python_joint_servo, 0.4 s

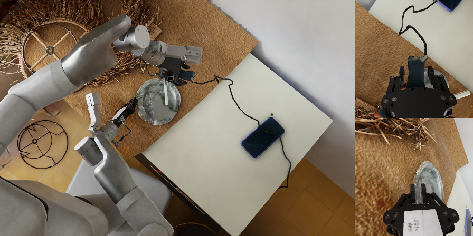R joints 16 4 -69 -87 16 59 -57, 430 39 40, 88 -6 -47, 34 -60 73, 12. L joints -66 0 51 -55 2 54 -64, 556 -101 198, 17 -54 -82, -95 -31 1, 46. Camera 233 -234 1204, 18 9 -98, 44 -90 0
right.servo_j([0.286, 0.066, -1.210, -1.516, 0.272, 1.028, -0.992])
right.gripper.move(0.012)
left.servo_j([-1.151, 0.001, 0.891, -0.953, 0.038, 0.942, -1.116])
left.gripper.move(0.046)

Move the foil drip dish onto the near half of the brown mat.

right.servo_j([0.331, 0.418, -1.284, -1.976, 0.295, 1.127, -0.846])
right.gripper.move(0.013)
left.servo_j([-1.177, 0.019, 0.946, -0.954, -0.054, 0.942, -1.071])
left.gripper.move(0.001)
